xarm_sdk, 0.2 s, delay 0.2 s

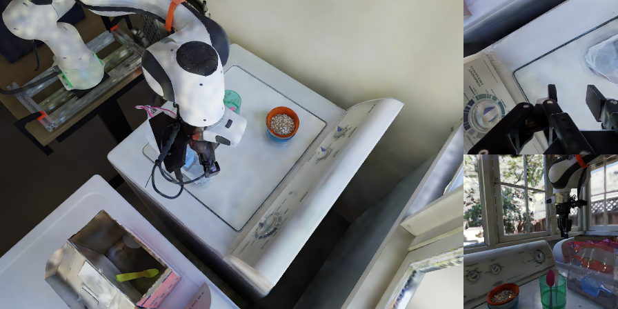R 746 -43 249, 6 -11 -99, -89 44 -10, 34. Camera 1019 -249 984, -30 33 -89, 74 67 0
arm.set_servo_cartesian([745.5, -43.4, 248.7, -174.0, -4.2, -116.6])
arm.set_gripper_position(337)

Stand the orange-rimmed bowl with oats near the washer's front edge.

arm.set_servo_cartesian([761.3, 14.9, 226.6, -177.9, 1.1, -124.1])
arm.set_gripper_position(344)
